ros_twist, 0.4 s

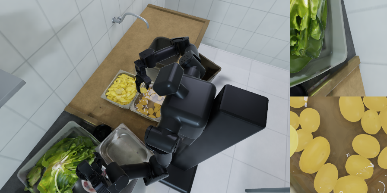R 309 -202 140, -16 16 -98, 61 79 3, 55. L 379 434 242, 76 -32 -57, -39 -92 0, 103. Camera -13 443 1281, 21 -45 -86, -90 -43 0

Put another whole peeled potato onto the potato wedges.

right_twist: {linear: {x: 0.135, y: -0.013, z: 0.000}, angular: {x: 0.08, y: 0.06, z: -0.55}}
right_gripper: {position: 0.049}
left_twist: {linear: {x: 0.000, y: 0.000, z: 0.000}, angular: {x: 0.00, y: 0.00, z: 0.00}}
left_gripper: {position: 0.103}
